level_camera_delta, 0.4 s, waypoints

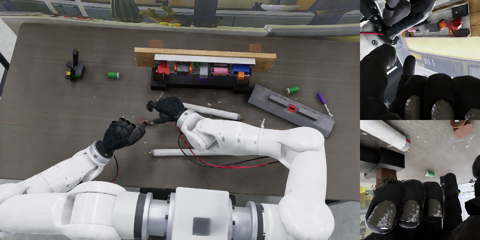R -87 1154 439, -71 68 -17, 31 9 -95, 28, tips 2 -137 203, 4 -169 195, 2 -128 109, 15 -127 98, 24 -125 89. L -106 1045 351, 87 41 25, 21 -79 57, 17, tips -9 147 188, -3 165 183, -18 123 105, -6 123 92, 0 126 80. Camera 1253, 1 94 34, 100 -1 0

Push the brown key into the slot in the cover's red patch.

R485546508488515512502t500500500i500501500 L500500500500500500502t500500500i500500500r500500500
